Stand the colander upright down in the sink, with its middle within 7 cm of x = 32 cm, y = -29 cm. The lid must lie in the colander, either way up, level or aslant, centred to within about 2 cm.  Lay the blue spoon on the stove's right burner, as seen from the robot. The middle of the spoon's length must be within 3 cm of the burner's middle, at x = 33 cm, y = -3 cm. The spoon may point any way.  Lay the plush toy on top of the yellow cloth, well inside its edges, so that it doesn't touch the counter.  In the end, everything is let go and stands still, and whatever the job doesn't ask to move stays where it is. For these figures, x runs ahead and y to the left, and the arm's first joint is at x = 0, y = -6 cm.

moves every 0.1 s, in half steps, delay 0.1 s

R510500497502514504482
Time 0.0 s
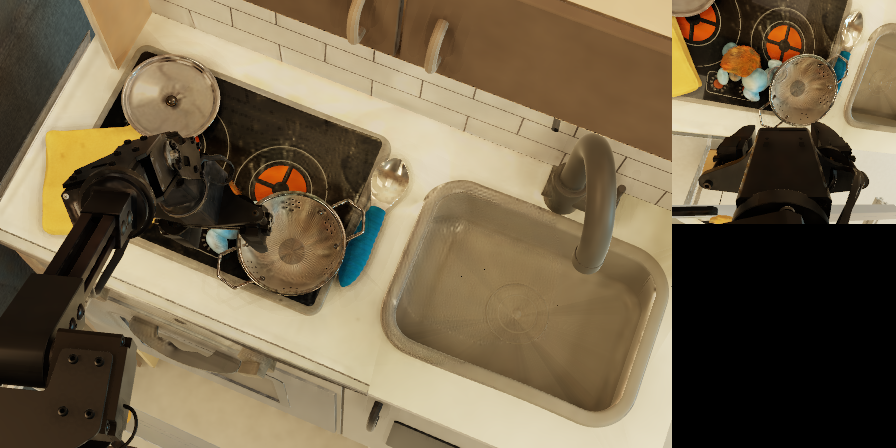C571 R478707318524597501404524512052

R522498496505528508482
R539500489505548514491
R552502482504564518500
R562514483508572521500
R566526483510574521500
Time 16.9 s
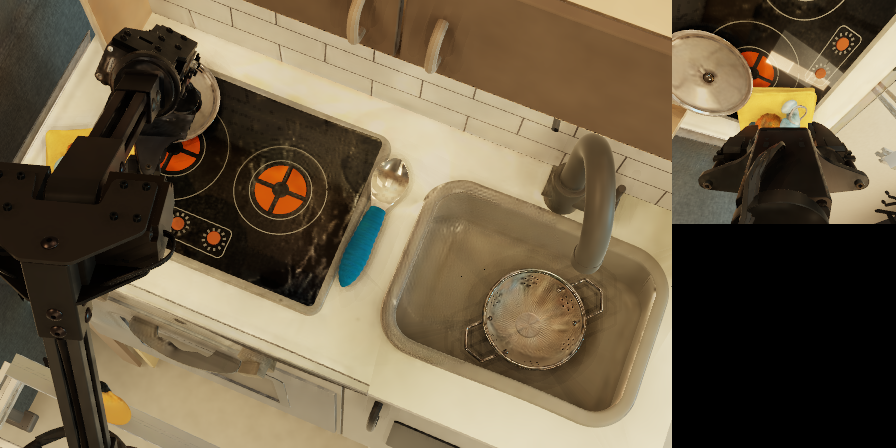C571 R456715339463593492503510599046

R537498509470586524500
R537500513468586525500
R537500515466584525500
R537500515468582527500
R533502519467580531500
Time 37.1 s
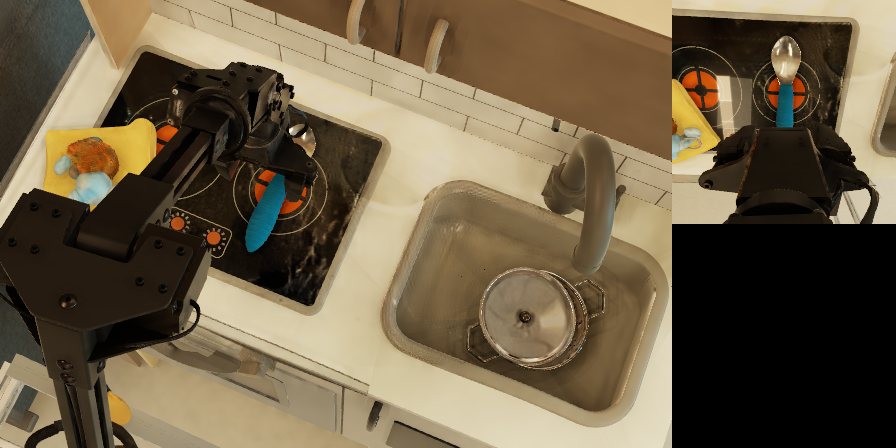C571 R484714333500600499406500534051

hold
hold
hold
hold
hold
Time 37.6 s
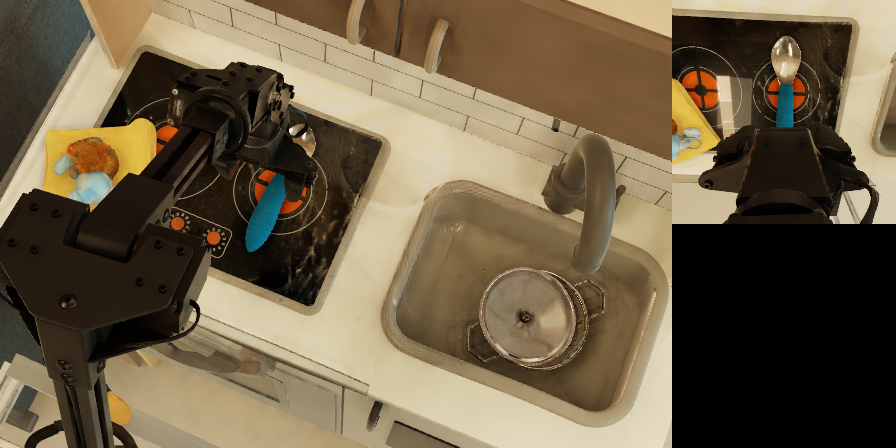C571 R484714333500600499406500534051

hold
hold
hold
hold
hold
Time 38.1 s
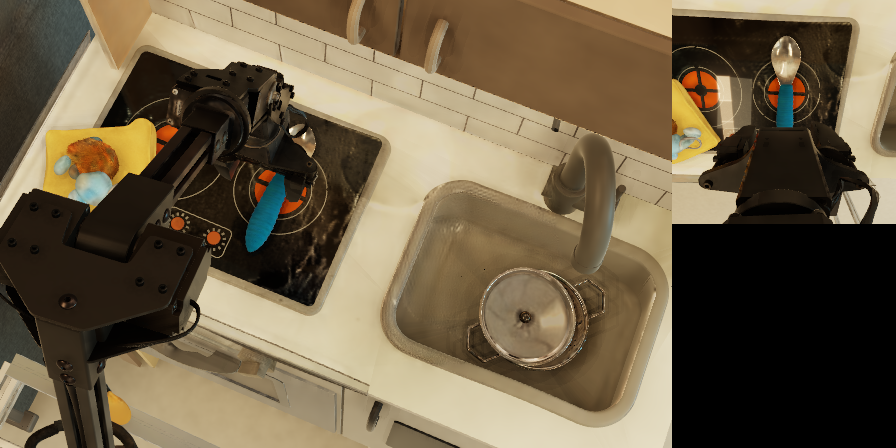C571 R484714333500600499406500534051

done
